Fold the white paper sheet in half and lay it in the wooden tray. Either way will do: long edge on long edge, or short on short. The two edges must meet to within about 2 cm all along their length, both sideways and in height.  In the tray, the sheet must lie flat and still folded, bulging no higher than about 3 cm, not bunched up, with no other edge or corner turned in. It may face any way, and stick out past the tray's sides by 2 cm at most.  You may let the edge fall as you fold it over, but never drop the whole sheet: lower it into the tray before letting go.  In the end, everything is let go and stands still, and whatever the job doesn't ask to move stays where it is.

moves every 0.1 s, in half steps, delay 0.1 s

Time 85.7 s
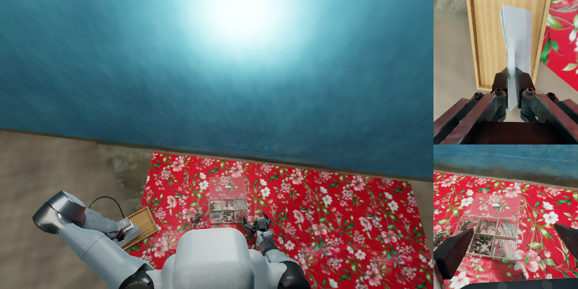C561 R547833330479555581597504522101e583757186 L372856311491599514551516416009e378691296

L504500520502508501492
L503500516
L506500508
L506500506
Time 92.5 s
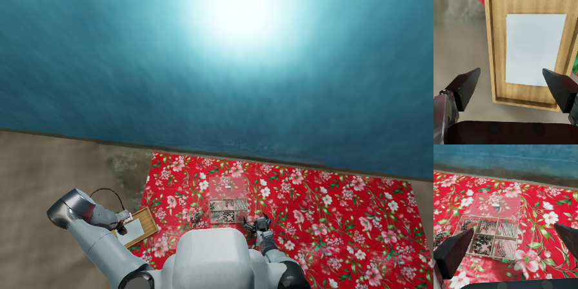C561 R547833330479555581597504522101e583757186 L367865324492599515549517414080e381700301

hold
hold
hold
hold
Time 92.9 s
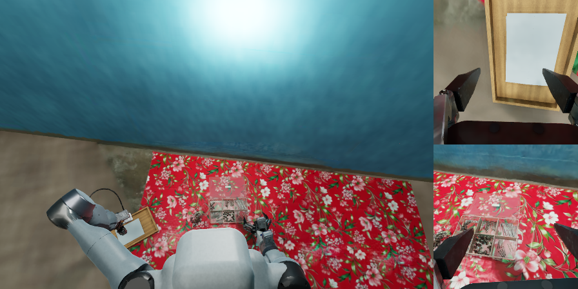C561 R547833330479555581597504522101e583757186 L366865324492599515549517414080e381700301

done
